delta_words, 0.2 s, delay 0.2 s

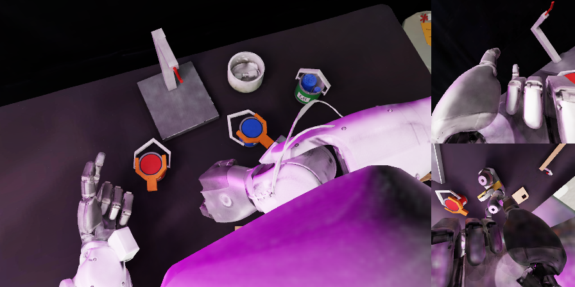R 21 663 127, -1 94 33, 100 -2 8, 29, tips -42 -77 194, -39 -120 199, -24 -81 96, -2 -80 90, 17 -88 80. L -214 615 177, 16 -53 83, 0 85 53, 47, tips -47 69 189, -46 131 194, -24 86 93, -4 87 86, 15 92 76. Camera 795, 0 94 33, 100 0 0

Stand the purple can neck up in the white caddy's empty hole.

R left 1 down 3 away 1 tipaway 0 close 12i500500500 L right 0 open 3t500501500i500499500
